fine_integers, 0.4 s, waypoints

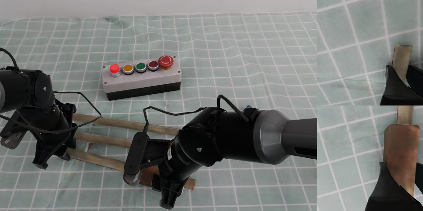R 226 38 23, 10 32 -94, 96 -28 0, 38. L 298 244 12, 0 1 -100, 96 -27 0, 21. Camera 30 31 517, 60 2 -80, -2 -100 -3
22631,3828,2282,-23308,-17451,-4077,3799,29816,24361,1240,-24974,-18947,-41,2147

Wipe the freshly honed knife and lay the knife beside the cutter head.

20397,-3186,1881,-23499,-17295,-3728,3172,29653,24430,1118,-24847,-18913,164,0
